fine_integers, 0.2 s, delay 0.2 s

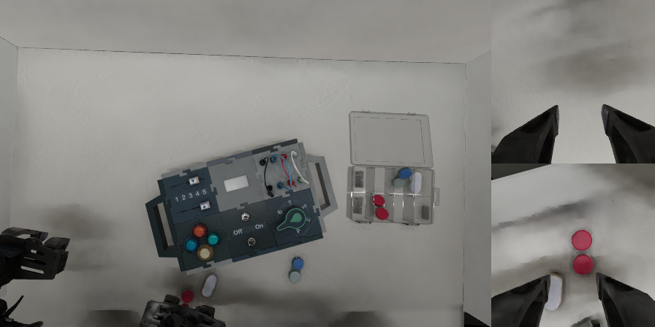R 120 118 60, -19 7 -98, 29 96 1, 48. L 280 379 113, 0 1 -100, 26 97 1, 39. Camera 420 9 631, 3 -2 -100, 1 -100 2
11970,11806,5954,-4256,-29058,-650,4796,28043,37922,11306,-4048,-31127,-145,3936

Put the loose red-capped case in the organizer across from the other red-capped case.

11812,13192,5120,-3899,-29368,-410,4665,28022,37910,11301,-4048,-31130,-139,3970
